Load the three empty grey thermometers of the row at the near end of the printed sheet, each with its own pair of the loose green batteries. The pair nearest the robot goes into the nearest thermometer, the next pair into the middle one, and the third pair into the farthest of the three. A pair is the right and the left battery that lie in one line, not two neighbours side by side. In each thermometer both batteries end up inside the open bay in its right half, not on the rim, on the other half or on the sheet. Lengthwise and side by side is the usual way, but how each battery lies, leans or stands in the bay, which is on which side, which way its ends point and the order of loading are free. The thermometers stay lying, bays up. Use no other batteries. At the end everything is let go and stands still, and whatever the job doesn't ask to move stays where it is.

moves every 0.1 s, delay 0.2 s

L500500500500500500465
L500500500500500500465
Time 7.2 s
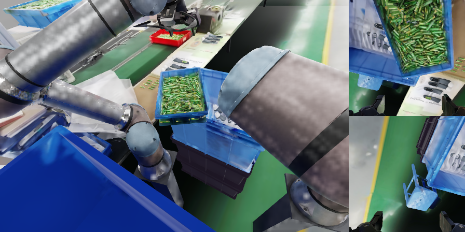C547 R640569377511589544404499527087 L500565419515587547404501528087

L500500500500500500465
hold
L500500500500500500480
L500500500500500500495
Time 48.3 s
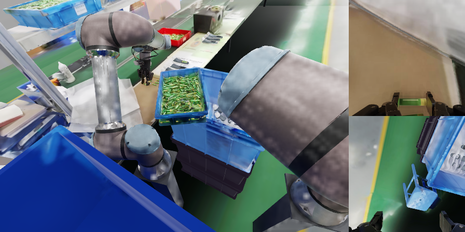C547 R640569377511589544404499527087 L422668490478593469419500558044

L545406474
L539417476
L528441481
L516466488
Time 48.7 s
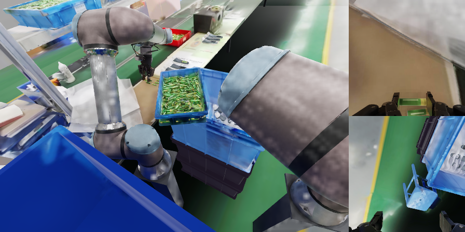C547 R640569377511589544404499527087 L429653486478593470419500558044

L508482494
L504491497
L502495499
L502497499
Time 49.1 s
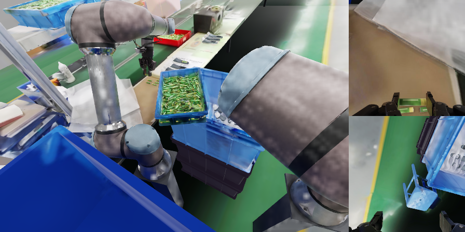C547 R640569377511589544404499527087 L433645484478593470419500558044

L501498500
L501498500
L501498500
L501498500
L501498500
L501498500
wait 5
L510504508502499499490
L536512527508498497490
L573522551515496493490
L610531572522494488490
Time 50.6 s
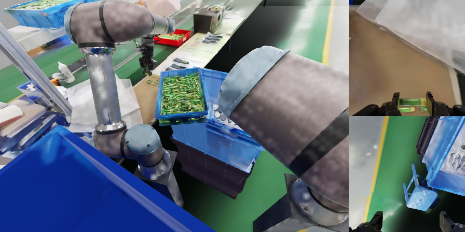C547 R640569377511589544404499527087 L434644484479593471418500558044

L596526561519495489490
L613526564520495486490
L614522558519496485490
L591517544515497488490
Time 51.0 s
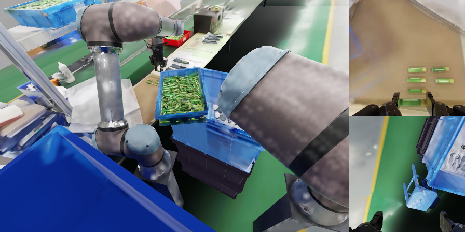C547 R640569377511589544404499527087 L457650500488598486416497554044

L576513534512497490490
L549509521507498493490
L529506512504499496490
L516505506502500498490
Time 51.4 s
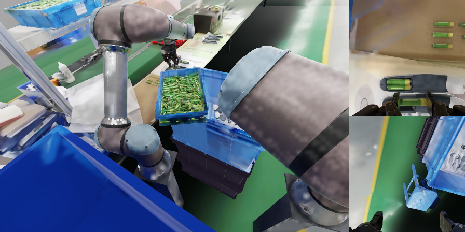C547 R640569377511589544404499527087 L478653510498600498414499551044

L508504503
L503503501
L501503501
L500503500
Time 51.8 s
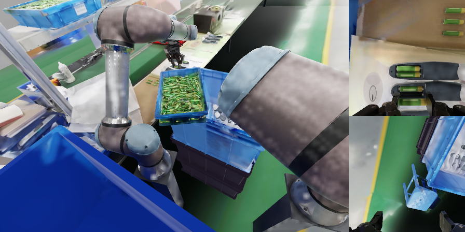C547 R640569377511589544404499527087 L482654512500600500414500551044

L500503500
L500503500
L500503500
L500503500
L500503500
L500502500
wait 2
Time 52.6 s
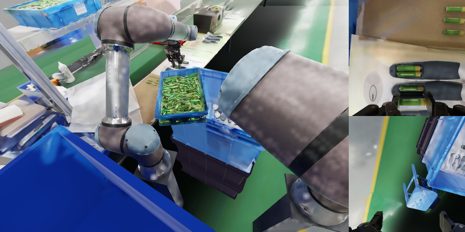C547 R640569377511589544404499527087 L482655512500600500414500551044

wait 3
L500504500
L499514500
L499519499
L499518499
L499513499
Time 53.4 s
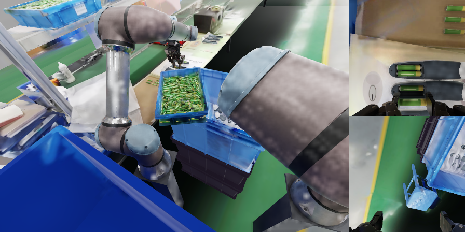C547 R640569377511589544404499527087 L482656512500600500414500551044

L499508499
L499505499
L499503499
L499502499
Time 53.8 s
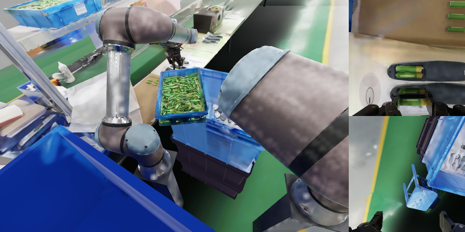C547 R640569377511589544404499527087 L482659512500600500414500551044

hold
hold
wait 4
L500500500500500500514
L500499500500500500509
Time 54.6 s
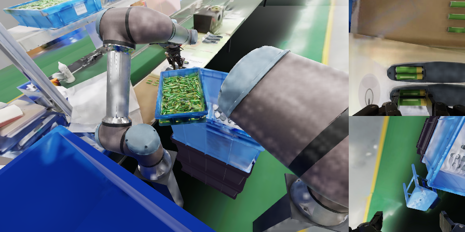C547 R640569377511589544404499527087 L482660512500600500414500551044

L500499500500500500509
L500499500500500500509
L500499500500500500506
hold
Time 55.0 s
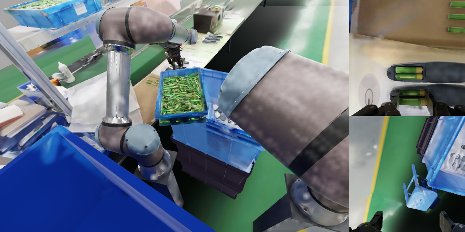C547 R640569377511589544404499527087 L482660512500600500414500551053

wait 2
L497485495
L491459484
L488446478
L489453480
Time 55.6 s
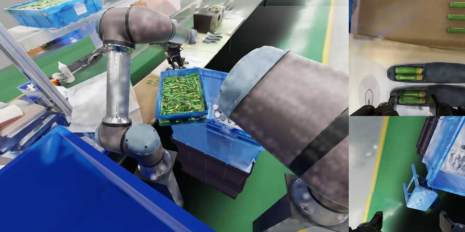C547 R640569377511589544404499527087 L482658511500600500414500551052

L492467485
L495481492
L497490496
L499496498
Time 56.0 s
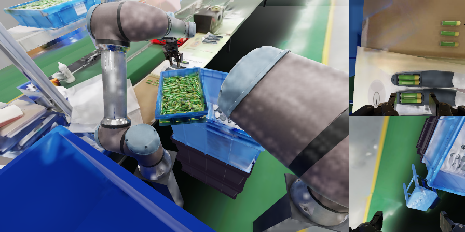C547 R640569377511589544404499527087 L479647507500600500414500551052

hold
hold
L501502501
L501503502
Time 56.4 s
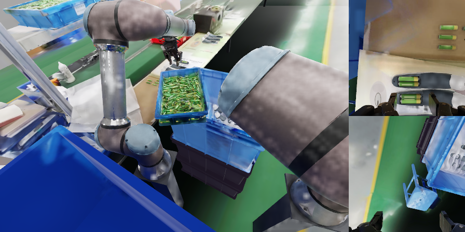C547 R640569377511589544404499527087 L479645506500600500414500551052

L501502502
L501502502
L501502502
L501502502
L501502502
L501503502
L500503501
L500503501
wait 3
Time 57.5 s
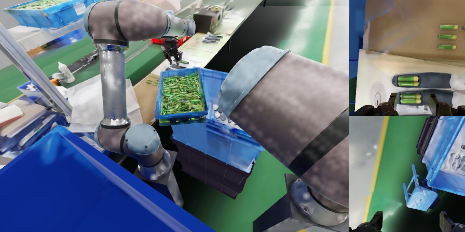C547 R640569377511589544404499527087 L479646506500600500414500551052

hold
L488506497
L457519486
L419536469
L387549450
L403540456
L402541447
L421533452
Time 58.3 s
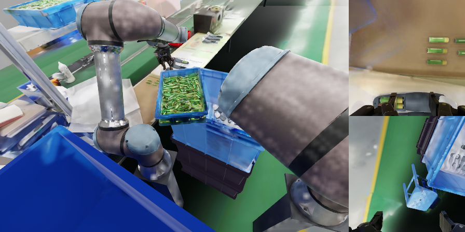C547 R640569377511589544404499527087 L459655499500600500414500551052

L444523463
L465514475
L481507486
L491503493
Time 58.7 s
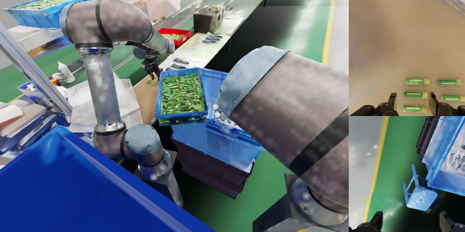C547 R640569377511589544404499527087 L442663489500600500414500551052

L496500497
hold
L503498502
L504498503
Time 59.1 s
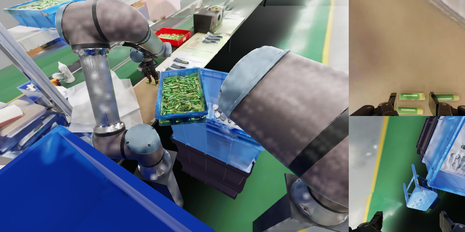C547 R640569377511589544404499527087 L439664486500600500414500551052

L505498503
L505498503
L505498503
L505498504
L505498504
L505498504
L504503503
L503512502
L502516500
L502515500
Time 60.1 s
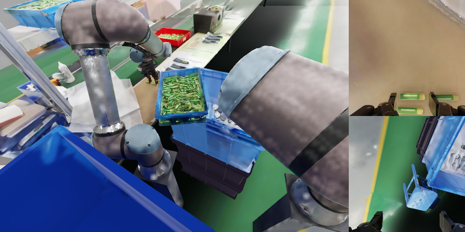C547 R640569377511589544404499527087 L439664486500600500414500551052

L502512499
L502507500
L502504500
L502503501
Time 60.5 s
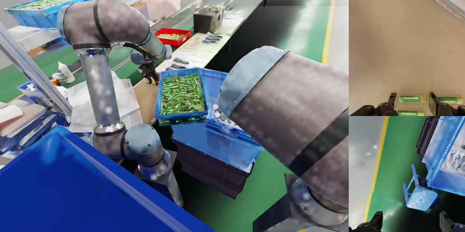C547 R640569377511589544404499527087 L439667486500600500414500551052

L502502501
L502502501
L502501501
L502501501
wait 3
L501500501500501500460
L500500500500501500460
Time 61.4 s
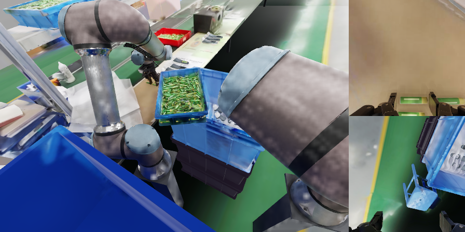C547 R640569377511589544404499527087 L439668486500600500414500551052

L500500500500501500460
hold
L500500499500500500460
L500500499500500500460
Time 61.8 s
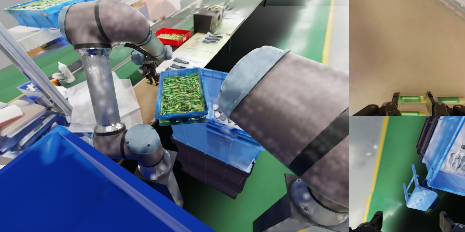C547 R640569377511589544404499527087 L440668487500600500414500552044

L507485496500500500460
L519456489
L525442485
L521448486
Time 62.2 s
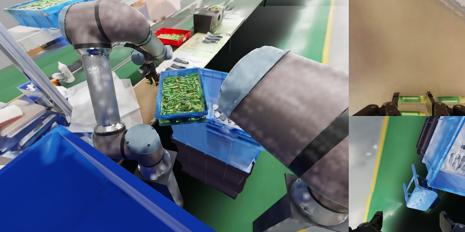C547 R640569377511589544404499527087 L440666486500600500415500552044

L515462490
L508478494
L504488497
L502493499
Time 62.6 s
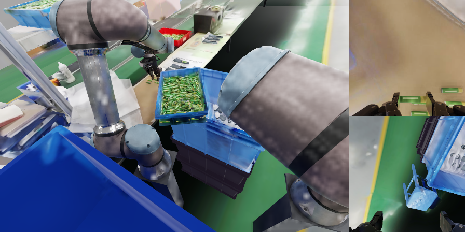C547 R640569377511589544404499527087 L445655483500600500415500552044

L501496499
L500497500
L500498500
hold
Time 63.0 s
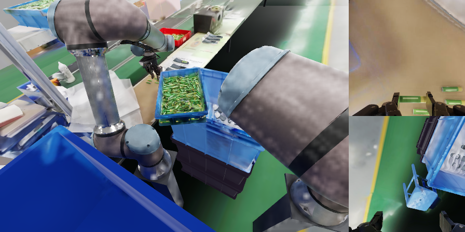C547 R640569377511589544404499527087 L446653483500600500415500552044

hold
L504499505
L517498521
L535497542
L557499563
L578500580
